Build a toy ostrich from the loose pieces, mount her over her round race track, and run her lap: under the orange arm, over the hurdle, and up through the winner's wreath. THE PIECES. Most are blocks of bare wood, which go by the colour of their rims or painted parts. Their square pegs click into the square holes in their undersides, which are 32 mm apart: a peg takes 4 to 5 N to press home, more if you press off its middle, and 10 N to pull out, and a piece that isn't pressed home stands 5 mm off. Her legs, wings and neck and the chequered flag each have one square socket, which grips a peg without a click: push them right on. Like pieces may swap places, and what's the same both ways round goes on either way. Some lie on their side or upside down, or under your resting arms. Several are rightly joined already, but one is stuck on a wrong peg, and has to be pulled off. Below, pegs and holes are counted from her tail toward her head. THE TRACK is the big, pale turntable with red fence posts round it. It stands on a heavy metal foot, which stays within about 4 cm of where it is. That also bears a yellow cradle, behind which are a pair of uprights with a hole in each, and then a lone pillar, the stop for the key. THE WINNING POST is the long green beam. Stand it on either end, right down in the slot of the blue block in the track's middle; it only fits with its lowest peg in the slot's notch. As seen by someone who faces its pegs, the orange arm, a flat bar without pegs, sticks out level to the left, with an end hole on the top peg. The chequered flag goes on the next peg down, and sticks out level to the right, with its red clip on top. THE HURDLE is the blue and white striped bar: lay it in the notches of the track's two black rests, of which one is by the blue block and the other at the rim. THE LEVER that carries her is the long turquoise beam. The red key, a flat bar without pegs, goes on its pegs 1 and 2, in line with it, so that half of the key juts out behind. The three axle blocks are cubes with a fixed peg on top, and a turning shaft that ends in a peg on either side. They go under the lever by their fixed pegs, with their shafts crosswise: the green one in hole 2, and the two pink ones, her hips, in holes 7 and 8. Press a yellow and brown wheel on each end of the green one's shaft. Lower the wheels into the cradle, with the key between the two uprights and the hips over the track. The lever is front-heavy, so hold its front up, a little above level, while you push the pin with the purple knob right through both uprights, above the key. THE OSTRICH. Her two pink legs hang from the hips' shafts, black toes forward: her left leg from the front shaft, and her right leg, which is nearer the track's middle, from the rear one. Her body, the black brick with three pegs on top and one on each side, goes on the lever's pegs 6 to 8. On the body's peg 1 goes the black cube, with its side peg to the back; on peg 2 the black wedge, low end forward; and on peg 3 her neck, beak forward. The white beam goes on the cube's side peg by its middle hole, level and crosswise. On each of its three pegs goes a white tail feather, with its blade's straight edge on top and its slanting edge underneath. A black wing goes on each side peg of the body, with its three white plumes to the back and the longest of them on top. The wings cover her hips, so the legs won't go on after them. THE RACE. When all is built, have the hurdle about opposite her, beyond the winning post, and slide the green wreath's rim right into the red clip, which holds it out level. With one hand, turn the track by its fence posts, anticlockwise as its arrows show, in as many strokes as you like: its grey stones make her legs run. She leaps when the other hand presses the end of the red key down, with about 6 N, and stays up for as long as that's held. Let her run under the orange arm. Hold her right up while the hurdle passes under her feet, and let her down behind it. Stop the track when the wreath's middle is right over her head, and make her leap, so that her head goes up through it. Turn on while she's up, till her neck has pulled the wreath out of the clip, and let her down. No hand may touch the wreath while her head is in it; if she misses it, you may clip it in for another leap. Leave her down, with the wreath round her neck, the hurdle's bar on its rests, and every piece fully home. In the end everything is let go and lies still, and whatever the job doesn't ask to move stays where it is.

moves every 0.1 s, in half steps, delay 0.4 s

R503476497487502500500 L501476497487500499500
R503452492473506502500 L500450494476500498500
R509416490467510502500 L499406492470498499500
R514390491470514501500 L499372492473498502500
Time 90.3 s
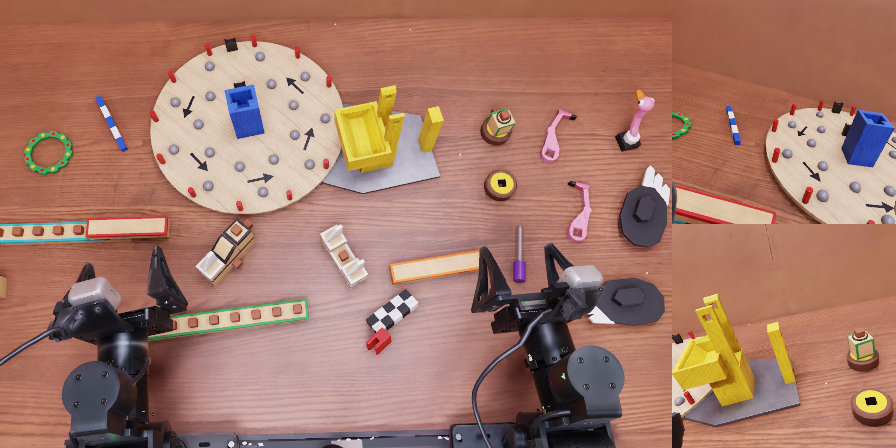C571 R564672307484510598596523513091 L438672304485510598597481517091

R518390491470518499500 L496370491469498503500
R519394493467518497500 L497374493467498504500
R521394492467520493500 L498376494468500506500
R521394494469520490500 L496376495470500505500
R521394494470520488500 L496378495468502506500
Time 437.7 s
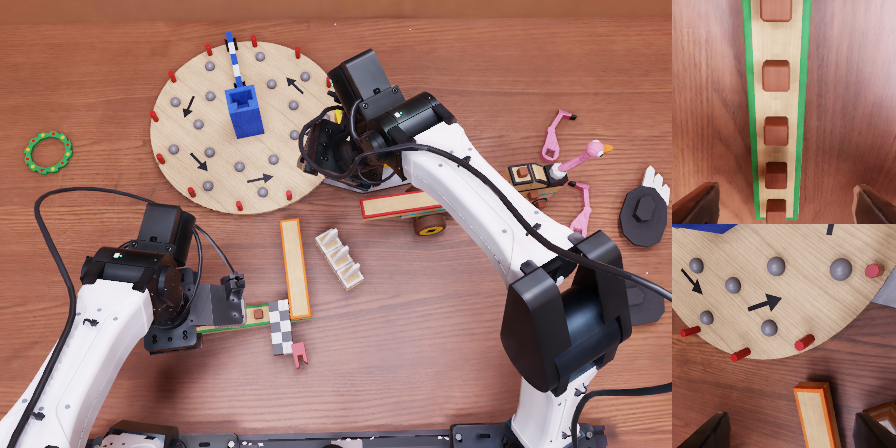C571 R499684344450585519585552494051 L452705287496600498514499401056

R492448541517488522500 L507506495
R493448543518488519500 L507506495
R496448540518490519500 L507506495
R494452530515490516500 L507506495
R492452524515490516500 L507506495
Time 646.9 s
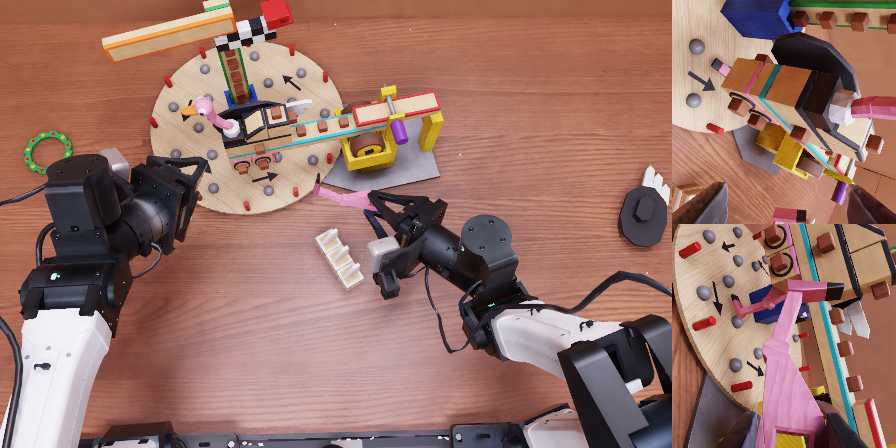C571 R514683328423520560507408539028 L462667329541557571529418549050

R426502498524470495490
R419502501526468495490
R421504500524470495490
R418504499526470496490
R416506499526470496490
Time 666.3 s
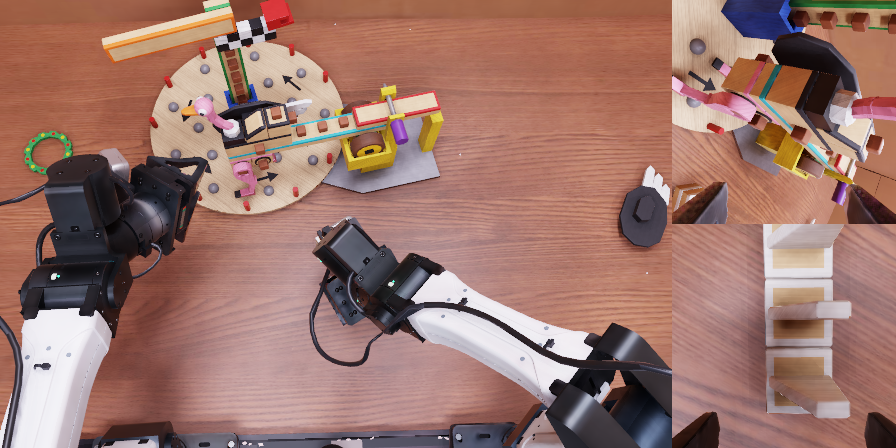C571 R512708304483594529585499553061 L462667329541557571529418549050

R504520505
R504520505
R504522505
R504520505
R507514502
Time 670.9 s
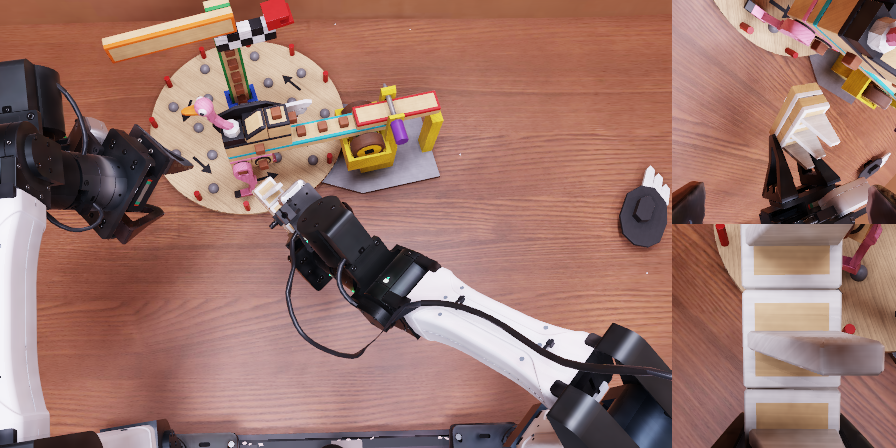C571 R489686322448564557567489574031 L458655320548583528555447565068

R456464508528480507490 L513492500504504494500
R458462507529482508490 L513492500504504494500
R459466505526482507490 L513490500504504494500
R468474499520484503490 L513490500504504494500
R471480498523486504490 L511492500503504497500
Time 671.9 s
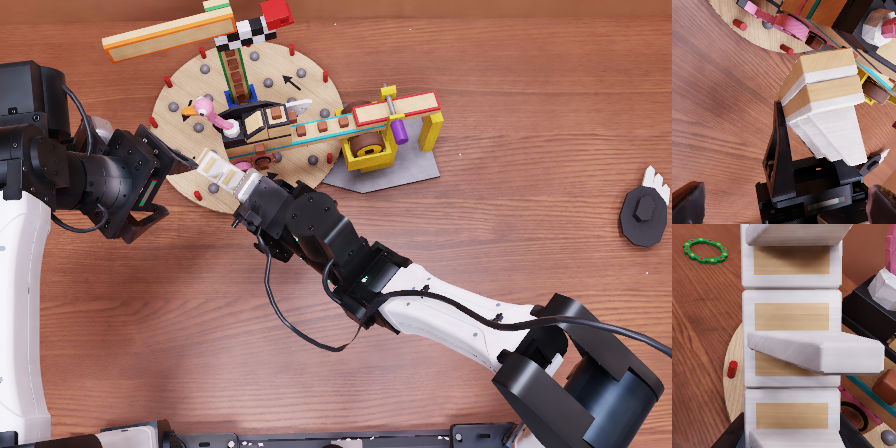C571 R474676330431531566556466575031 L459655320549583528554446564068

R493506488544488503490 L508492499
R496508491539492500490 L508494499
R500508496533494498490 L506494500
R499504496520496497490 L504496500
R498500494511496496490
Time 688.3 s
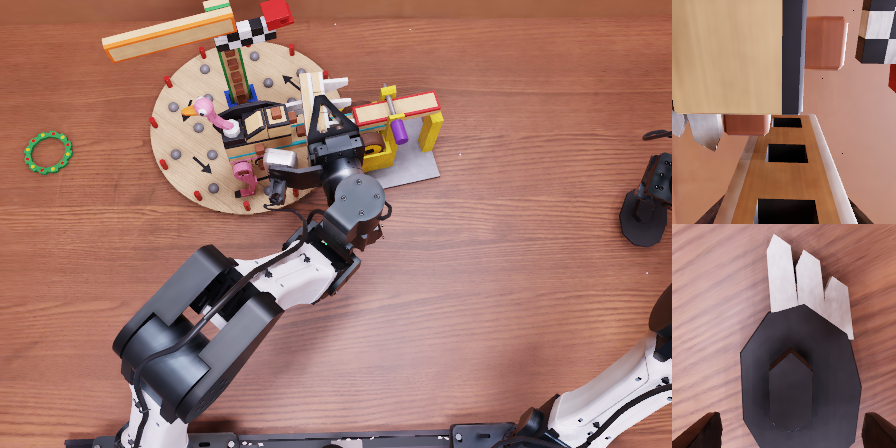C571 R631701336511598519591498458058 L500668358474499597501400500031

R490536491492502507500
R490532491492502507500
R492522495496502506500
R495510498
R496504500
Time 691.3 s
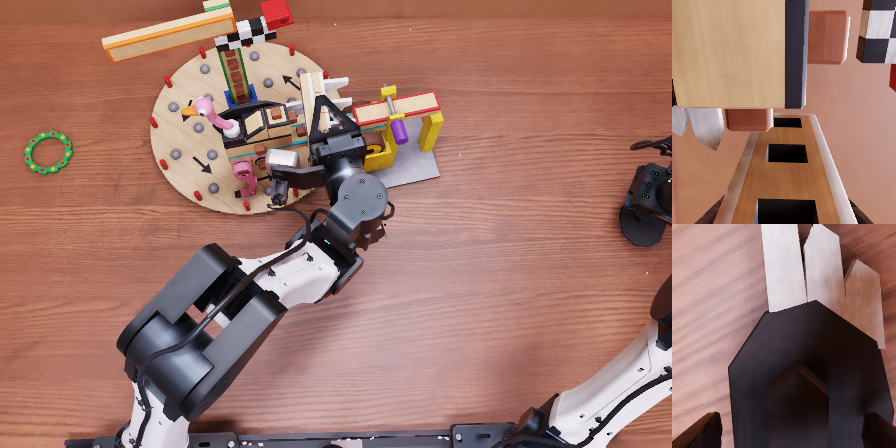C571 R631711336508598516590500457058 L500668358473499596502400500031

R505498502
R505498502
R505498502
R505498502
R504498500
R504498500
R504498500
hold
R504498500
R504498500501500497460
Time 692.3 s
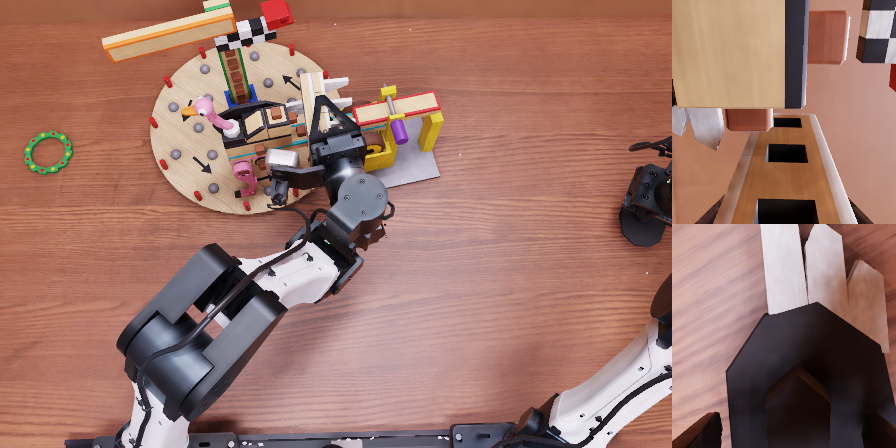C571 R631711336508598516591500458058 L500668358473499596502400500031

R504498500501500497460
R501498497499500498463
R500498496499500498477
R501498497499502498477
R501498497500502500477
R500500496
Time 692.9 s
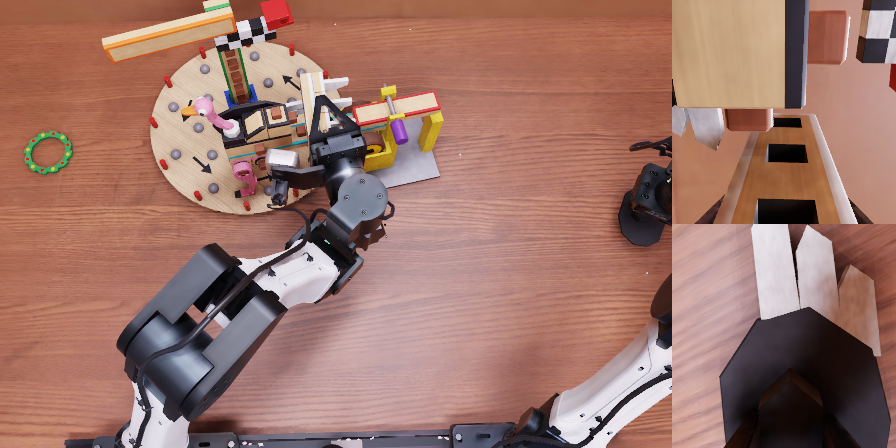C571 R631711336508598517591499458023 L500668358473499596502400500031

R500498496
R500500496
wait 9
L497504499498498501490
L493510498498494501490
L493508498
L490512497496492501490
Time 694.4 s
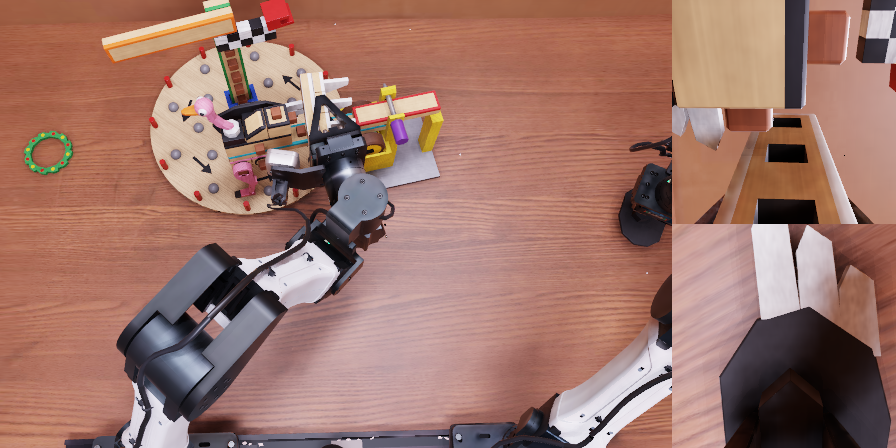C571 R631711336509598517591499458023 L500668358473499596502400500031

L488512496496492501490
L490510497498492501490
L493508498498494501490
L495508498
L496502500
L496502500
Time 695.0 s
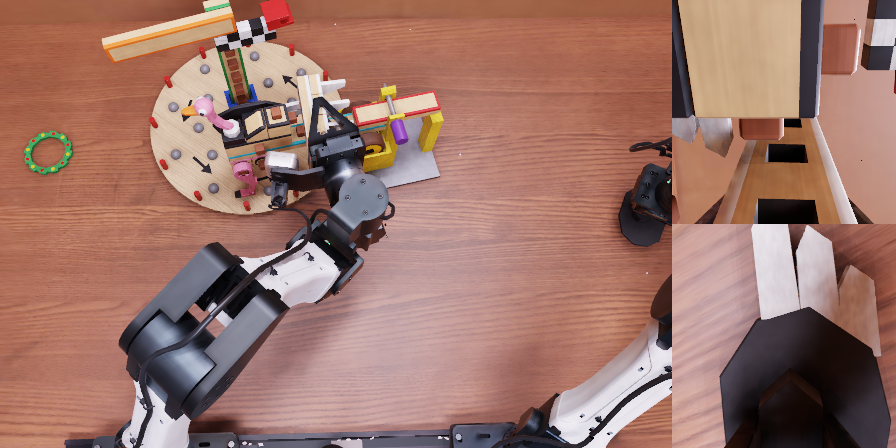C571 R631711336509598517591499458023 L499669358470500595503400501031

hold
hold
hold
L496502500
hold
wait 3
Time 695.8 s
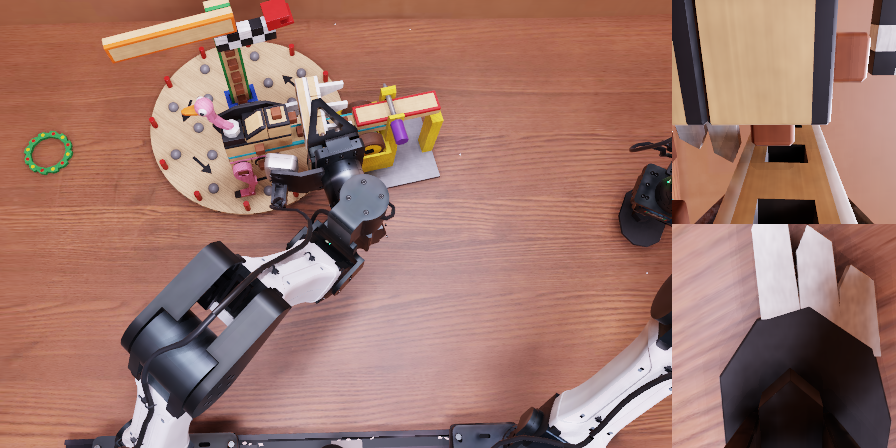C571 R631711336509598517590499457023 L499670358469500595503400501031

hold
hold
L498504501
L494506502499498498490
L494506502
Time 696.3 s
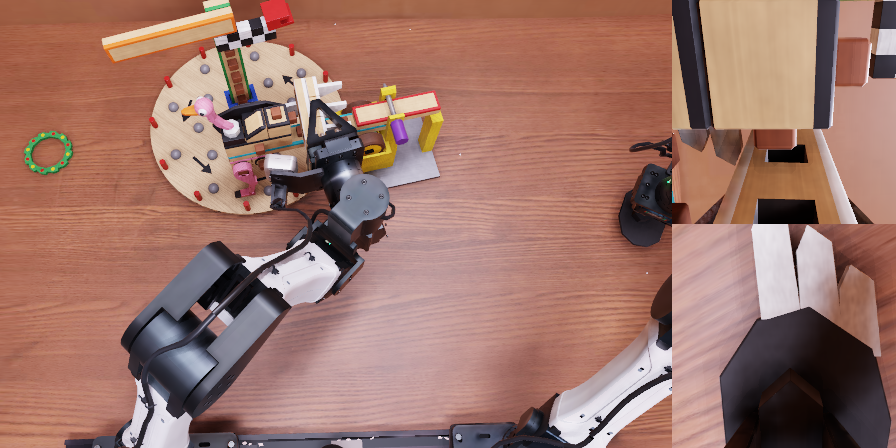C571 R631711336509598517590499457023 L498670357468500595503400501031

L496504501
L496502501
L496502501
L496502501
L496502501
L497502503
L496502501
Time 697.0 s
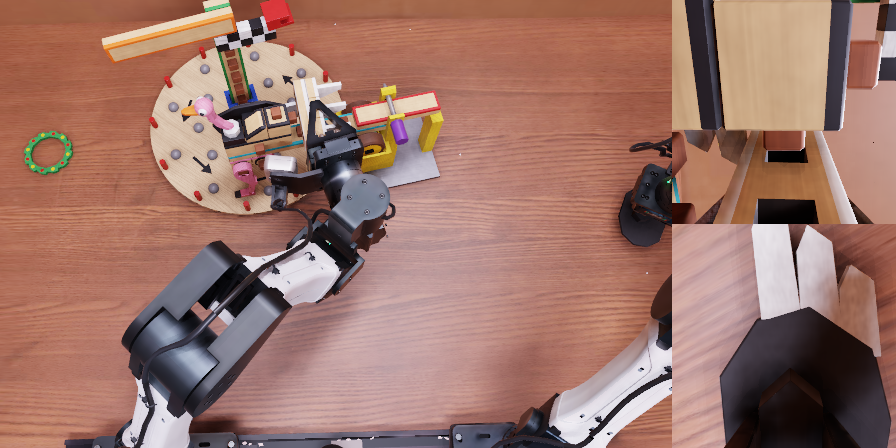C571 R631711336509598517590499457023 L498671357468501595502400502031

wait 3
L494500502
L490500502500496500490
L489500500
L487500499500492500490
L484500497500492500490
L482500496500490500490
L487500499500492500490
L489500498500494500490
L489500498
L489500498
L489500498
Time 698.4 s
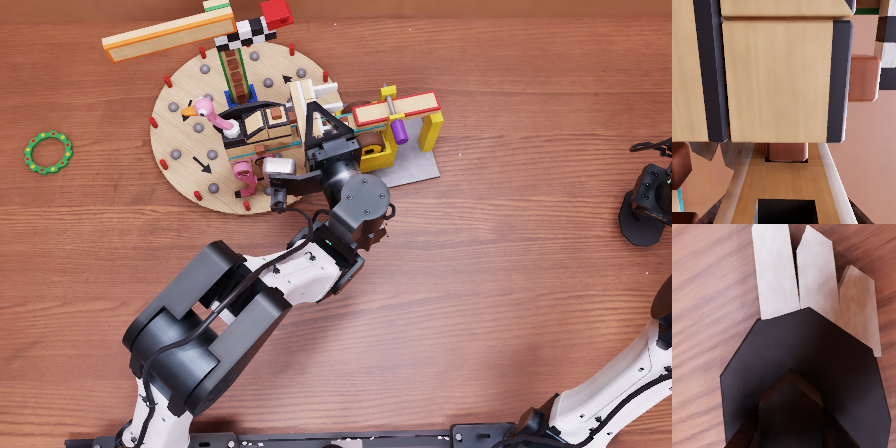C571 R631711336509598517590499457023 L497671357465501594502400502031

L489500498
L491500499
L496500500
hold
hold
L480500497500492500490
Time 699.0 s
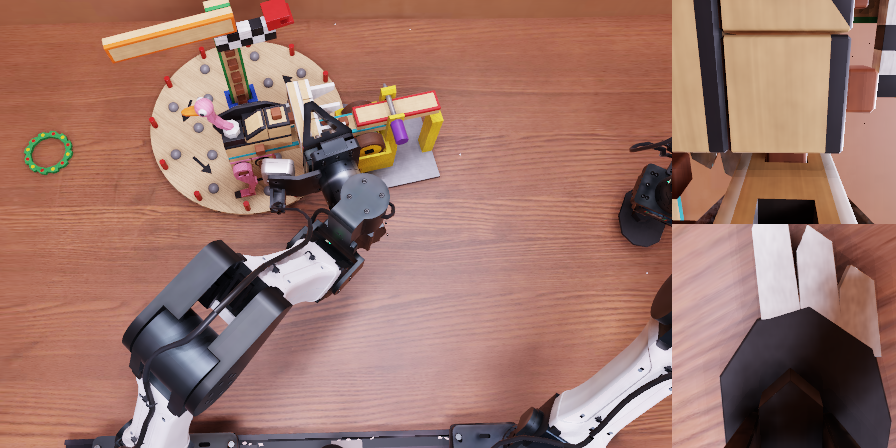C571 R631711336509598517590499457023 L496671357463501593502400502031

L462502495499486498490
L434504489499474498490
L413506484500464500490
L410506483498464501490
L419506484496468501490
L421506483497468503490
L437504487497476503490
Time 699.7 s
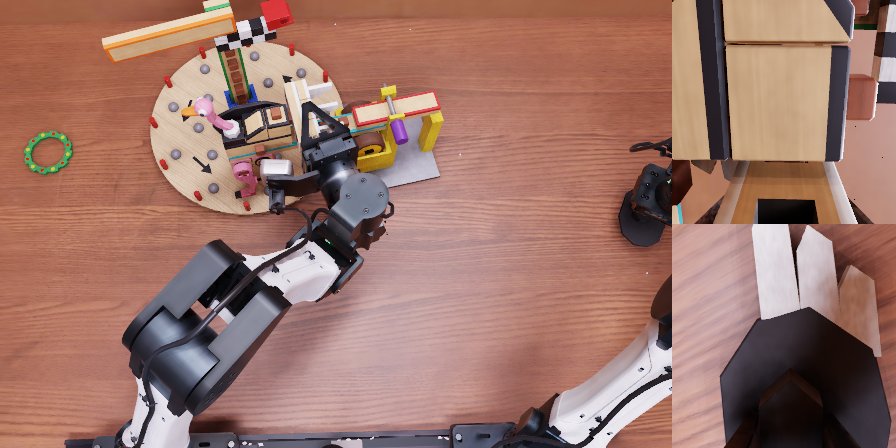C571 R631711336509598517590499457023 L494671357461501592501400501031

L451504489497482503490
L460504491497488503490
L467504493497490503490
L470504494499492503490
L476502494499494503490
L482502496497496503490
L488502496499500503490
L492502497499502503490
L499502498499504503490
L501502497
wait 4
L499502498499506503518
L499502498499504503518
L499502498498504501516
hold
hold
hold
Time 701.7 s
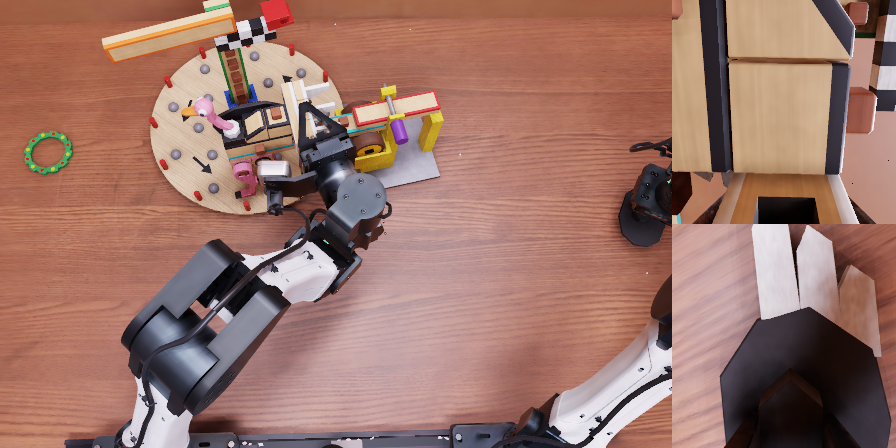C571 R631711336509598517590499457023 L494671357461501592501400501048

hold
L502496499
L502492499
L500492500
L500492500
L500496500
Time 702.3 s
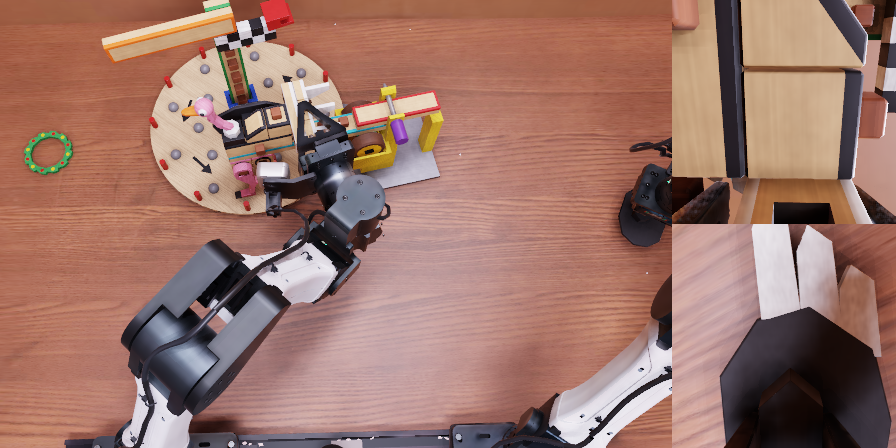C571 R631711336509598517590499457023 L494672356462501592501400502048

L500496500
hold
L500496500
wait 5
L509496478500500500506
L518494457500498500506
L527494434
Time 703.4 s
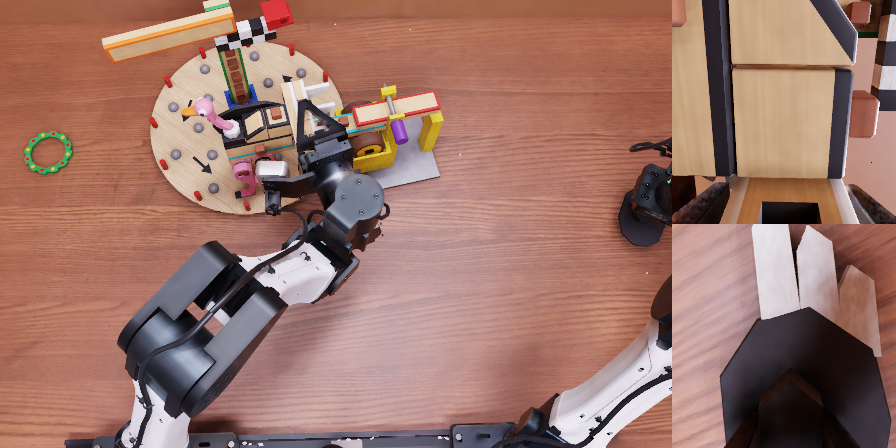C571 R631711336509598517590499457023 L494671356463501593501400501048

L538494419
L534498415
R502470506503500497490 L516496428498500505500
R506440511507500495490 L502494442496504512500
R510410520512498491490 L497492452493508515500
R518412532517498487490 L501496468495506515500
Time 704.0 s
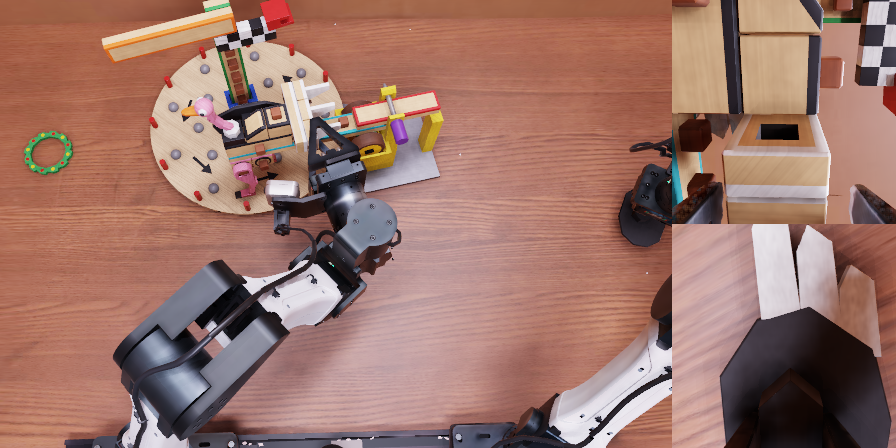C571 R631711336509598517590499457023 L500670346466501594502400502053

R494414530521500481490 L502496478491510516500
R462426512517502483490 L499500485489514521500
R437436498514502482490 L498496488489518521500
R446452503513502484490 L502496493492516518500
R446460503515504484490 L502500495491518521500
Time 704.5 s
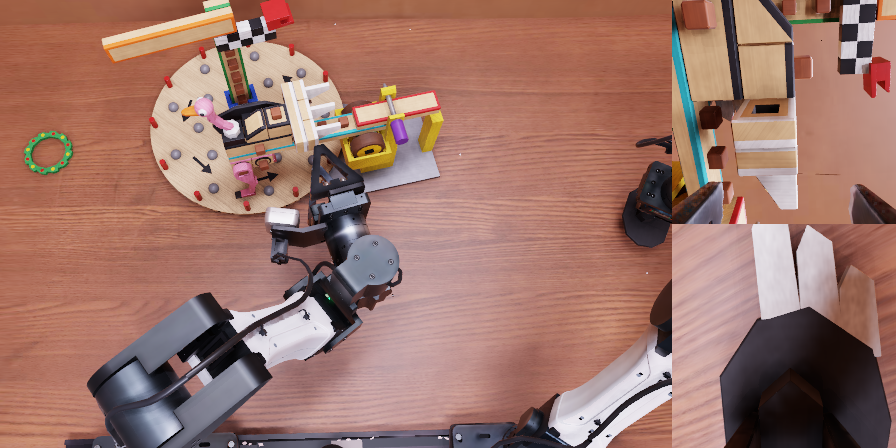C571 R630704335509598518590499457023 L499668337469503595509401505053

R442464498518508480490 L499502496488518524500
R427460493522508479490 L494498496486520525500
R447460501519508482490 L499496496490516519500
R449460500522508483490 L499496496492516518500
R444464498524508485490 L496502495489518521500
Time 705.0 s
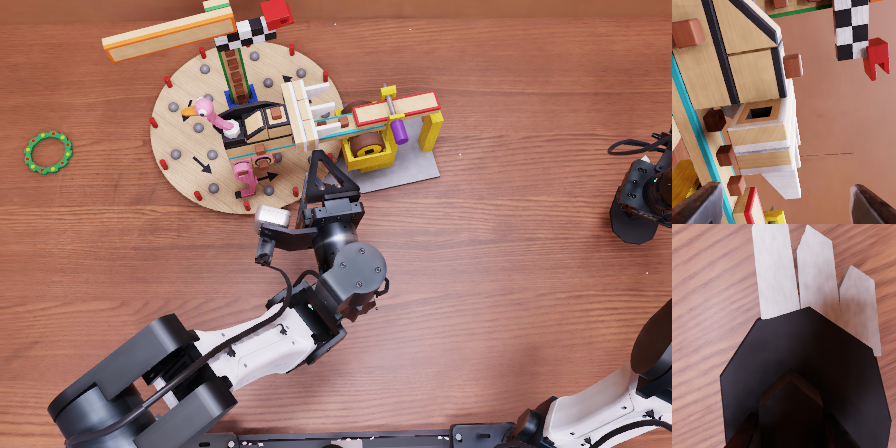C571 R618698332517596524590495457023 L498667335479507597521403511053

R426462491526504484490 L492502495486520525500
R449462500523506487490 L497498497490516519500
R451464499526506490490 L501498497489518517500
R444466498529506491490 L499504496487518522500
R426462491531502492490 L493500494485520523500
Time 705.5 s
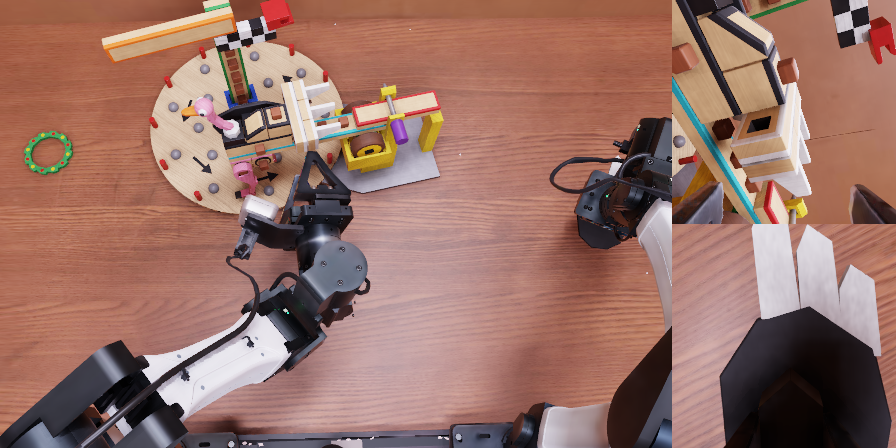C571 R602693329525590536590492457023 L495666333488513598533407516053

R446464499527504492490 L499498496489516517500
R448464498528504496490 L499498496489518517500
R441466497529502498490 L496502495486520520500
R427462493534500500490 L493498494486520520500
R449464500530502501490 L501494497490518514500
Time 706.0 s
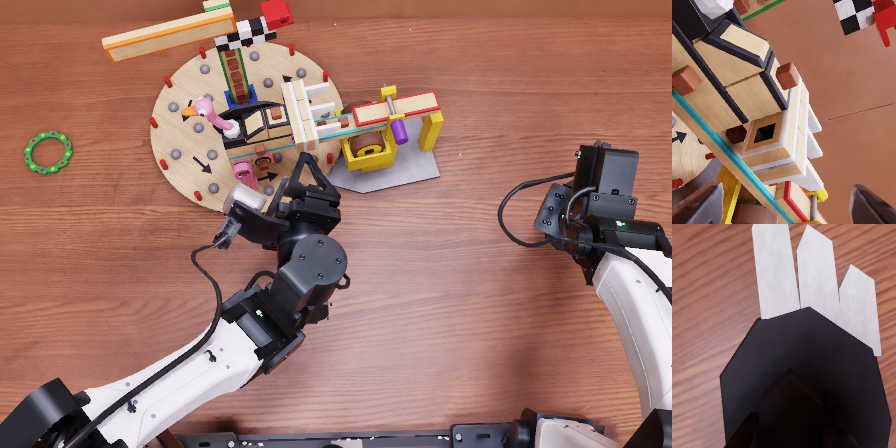C571 R589688326528582550591495458023 L493664332496520598544412520053

R448468498529502504490 L501492497490518514500
R439468497531502508490 L499492498487520518500
R424466497536498510490 L497480499487522518500
R423464499537500514490 L498470501487524516500
R425468498536500516490 L500460504486526514500
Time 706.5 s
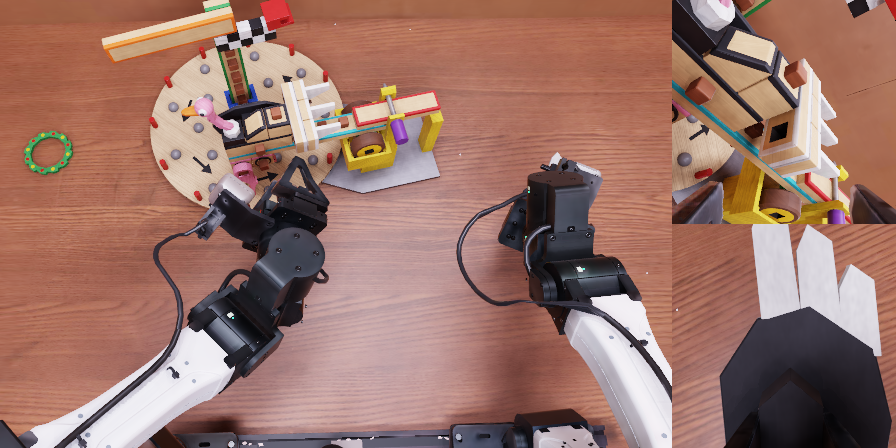C571 R576685324525573563592502461023 L490665330504531595555420524053

R431470498532502518490 L502458506489526511500
R430480501529502519490 L500462513487526511500
R427486504527502522490 L495470515483524513500
R433492504523504521490 L494472519485522512500
R432496502522506524490 L493472522485524510500
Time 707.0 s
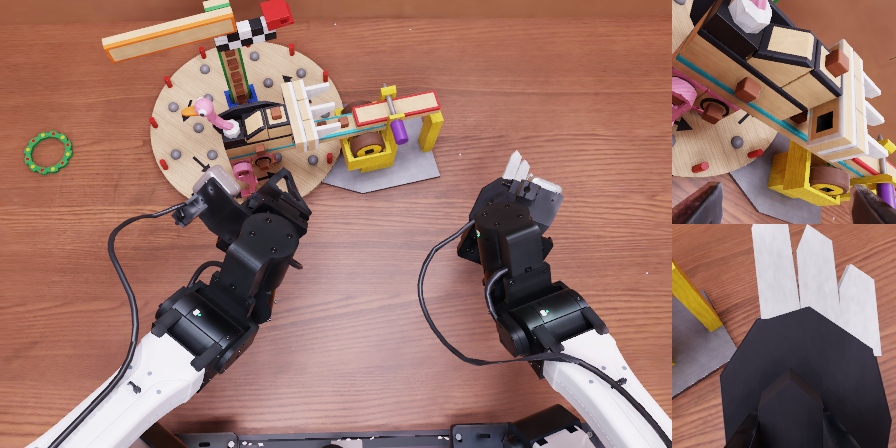C571 R558681323513561578594517471023 L484666327509548587567432530053

R427490504525506527490 L488478524481526512500
R437490502523506526490 L490482525482524509500
R437490502519508527490 L491486527481526505500
R430490503520508531490 L485488529475528503500
R439488502518506530490 L489486528479524501500
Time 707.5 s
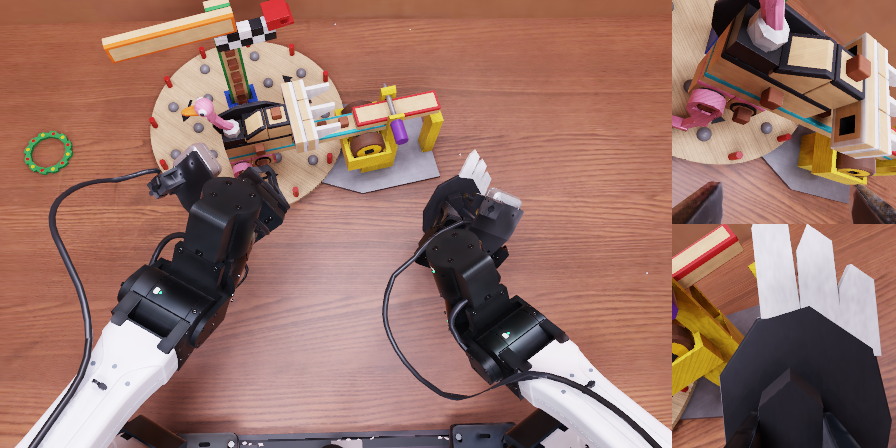C571 R540679324500546589590538480023 L477665328514564575576444534053

R439484504516508532490 L488484530482526496500
R434476506518508536490 L483486530480528493500
R438478506516508530490 L484486532485524493500
R430472507516510537490 L492486531489524489500
R419462511521510544490 L493486528491524486500
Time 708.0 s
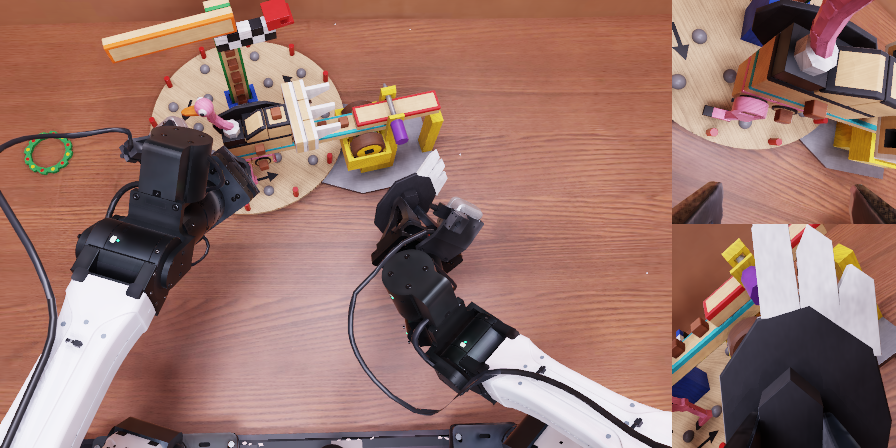C571 R527678324493535593582555485023 L471665329519577560580452537053

R429464510517510539490 L495488527494520489500
R430472507515510539490 L505490526500516494500
R422470508516512549490 L512490521505512496500
R436472507512510538490 L510490520504508499500
R438480504511512541490 L505492519504506500500
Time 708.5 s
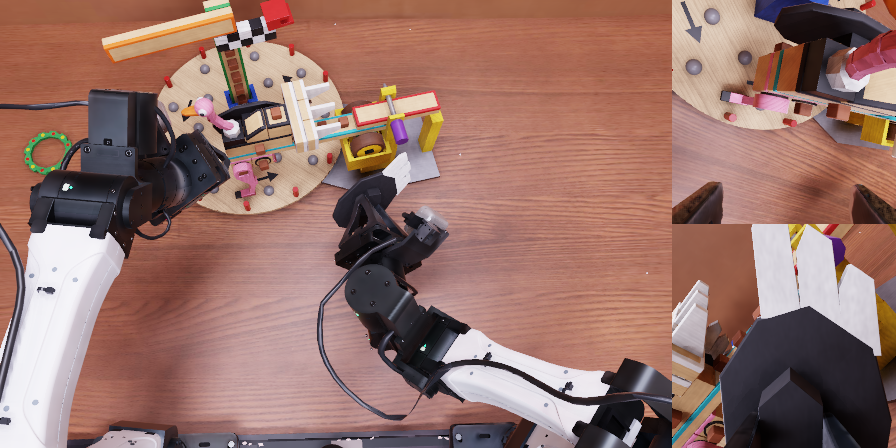C571 R512678325488524596567573490023 L464665331530583547579451537053

R430474507514514548490 L503492520504504500500
R414480505514512555490 L501492521
R418484503512514555490 L501492521
R422484504511516558490 L501492521
R425486505509516559490 L503492520
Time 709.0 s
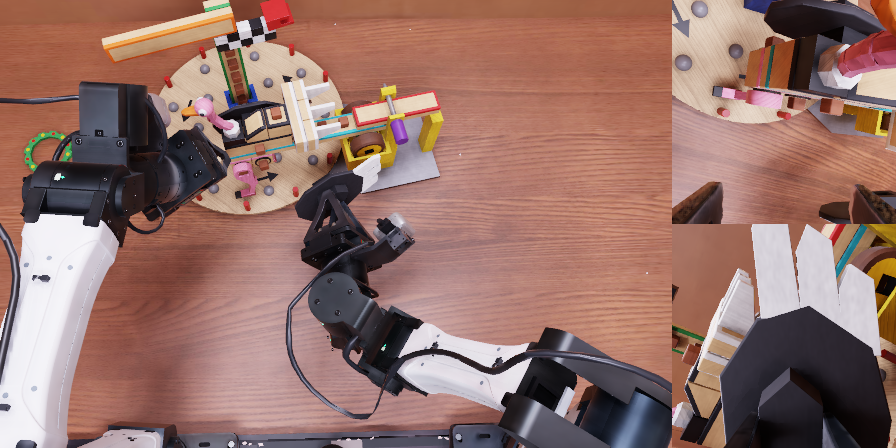C571 R500676326487514598548588494023 L465665331533583546579450534054

R449488502506512545490 L501492521
R456492504507512540490 L502494516
R457490505506512538490 L502496516
R451496506505510537490 L502496516
R462496501504506528490 L502496516
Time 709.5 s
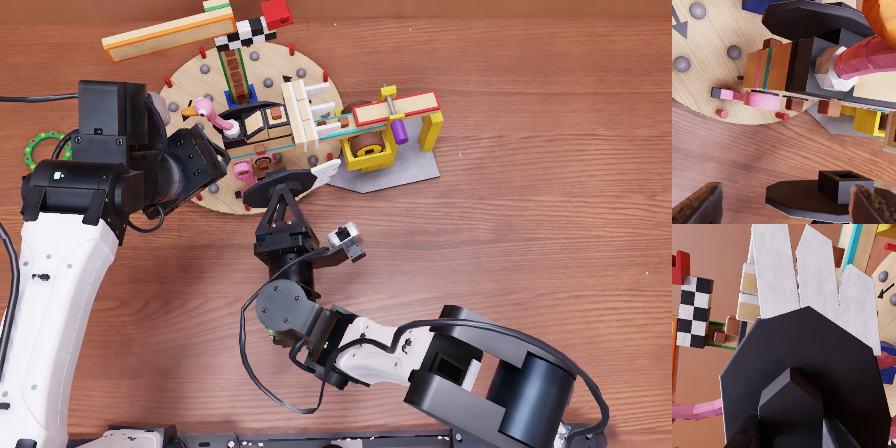C571 R486676327491505599518598497023 L465665332533582546579449534054

R476498505503504520490 L502496516
R486502508502504512490 L502496516
R489504511502502510490 L500496513
R492504512503502507490 L501496508
R492504514503502507490 L502496506
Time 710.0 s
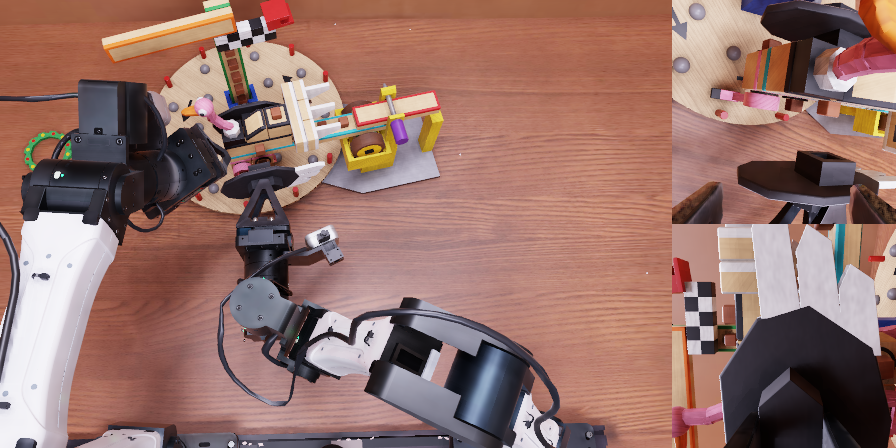C571 R480676329495501600501600499023 L466665332533583546580450534054

R494506517 L501496504
R491504516501502504490 L501496504
R487500511 L501496504
R484494508502500506490 L501496504
R485496506502498506490 L501496504
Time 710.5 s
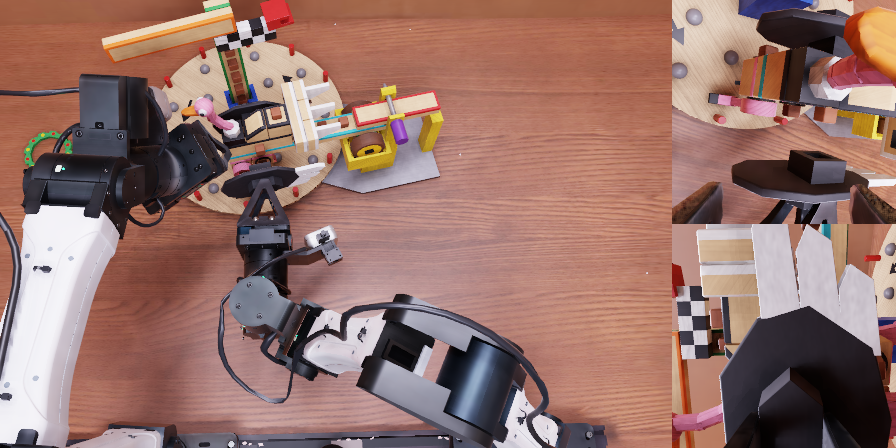C571 R481678331497502600500600498023 L466665333533582546580450533054

R485496506 L501498504
R485498506
R486498503
R486498503
R486498503
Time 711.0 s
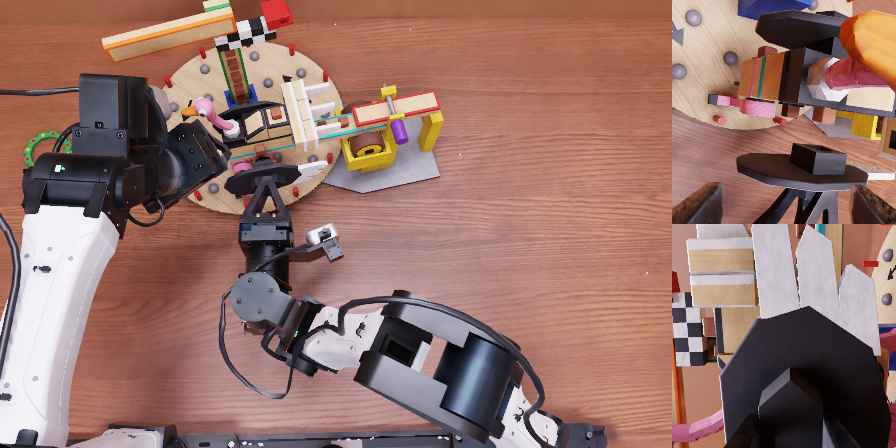C571 R481679332497502600500600498023 L466664333533582546580449533054

R486498503
R486498503
R488496502
R490494502
R494496500
R494498500
R496498500
R496498500
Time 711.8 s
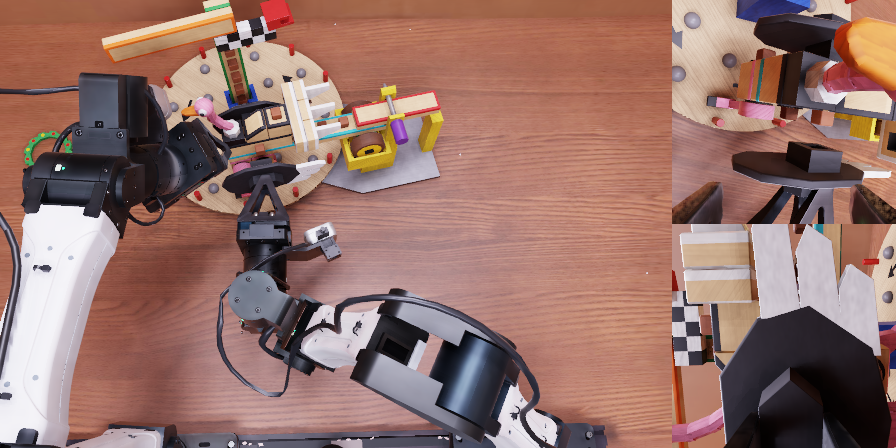C571 R480679332497501600499600499023 L466664334533582547580449533054

R496496500
R496496500
R496496500
R496496500
R496496500
R496498500
R496498500
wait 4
R498504501
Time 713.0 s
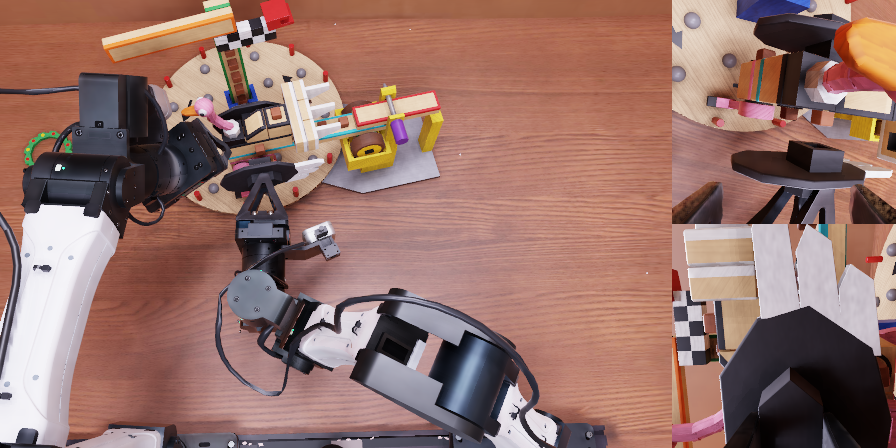C571 R480678332497501600498600499023 L466664334533582547580449533054

R497504503499498498490
R497504508499496498490
R498502511499494498490
R500502517499494498490
R501502519499494498490
R500502513
R500502506
R500502504
R501502504
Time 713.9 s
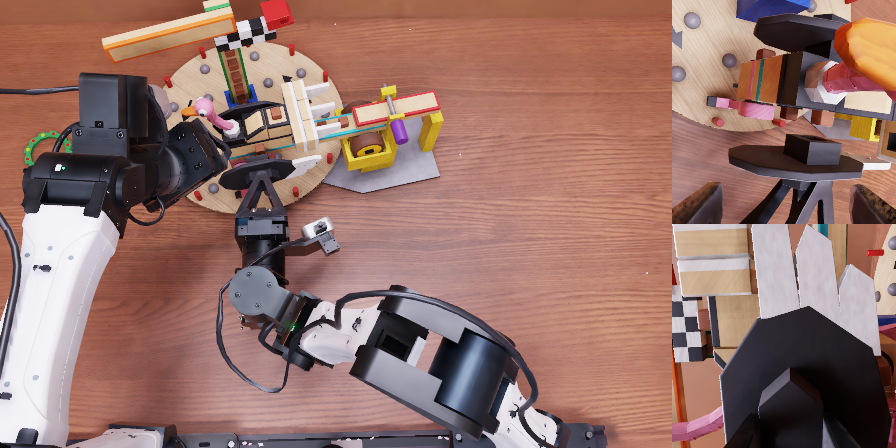C571 R479679334494501600498600499023 L466664334533582547580449533054

R503502503
R503502503
R503502503
R503502503
R503502503
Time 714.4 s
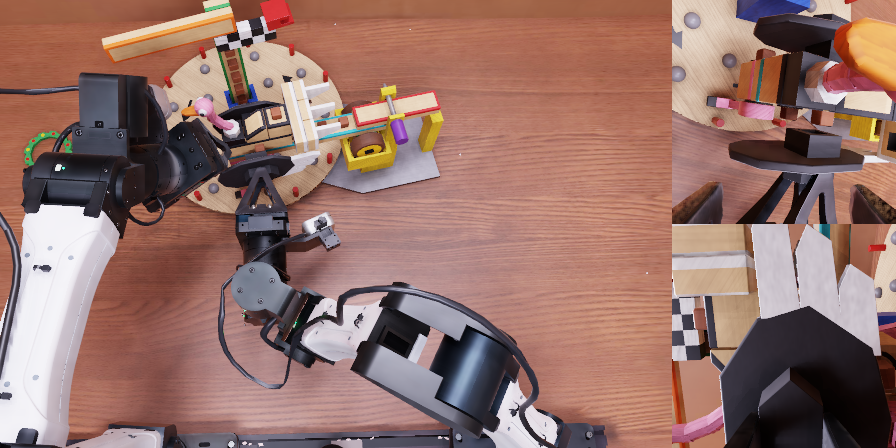C571 R479679335493501600498600499023 L466664334533582547580449533054

R503502503
R503502503
R503502503
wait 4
R503500503
R507500506500502500490
R507500508
R505500507
R502500506
R500500504500498500490
R498500507500496500490
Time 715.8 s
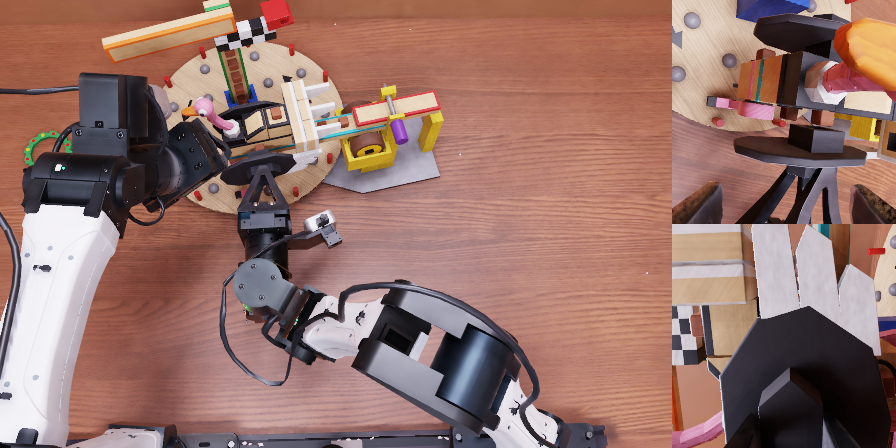C571 R480679336494501600499600499023 L466664334533582547580449533054

R497500510
R496500506
R497498503
hold
hold
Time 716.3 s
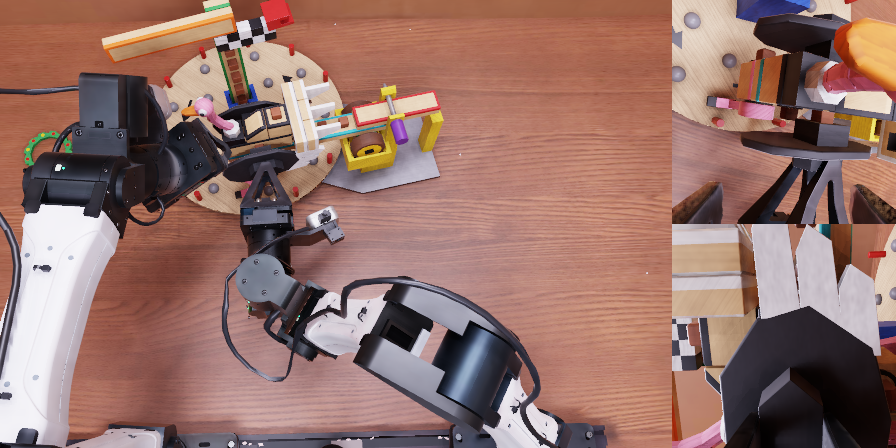C571 R480679337493501600499600499023 L466664334533582547580449533054

R496494506501500502490
R495490510504502505490
R496490517504502505490
R497492520
R498490524
R499490526
